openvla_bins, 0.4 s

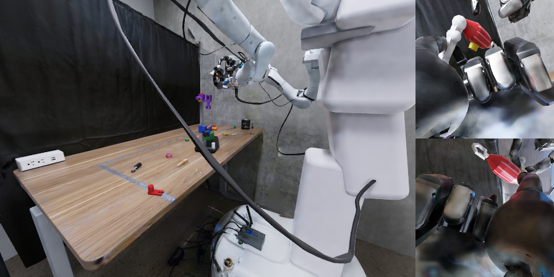R 92 -400 849, -61 64 -47, 79 55 -27, 45, tips -26 -134 246, -25 -191 247, -5 -143 145, 21 -137 143, 37 -147 131. L 34 -353 787, -39 -83 39, 11 37 92, 8, tips -38 157 226, -39 177 225, -20 155 132, 0 156 130, 15 166 116. Camera 294, 0 -97 -26

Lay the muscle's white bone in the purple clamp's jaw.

128 128 128 128 128 128 129 128 128 128 128 128 128 128 128 128 128 128 128 128 128 128 128 128 128 128 128 128 0 128 128 128 128 128 128 128 128 128 128 128 128 128 128 128
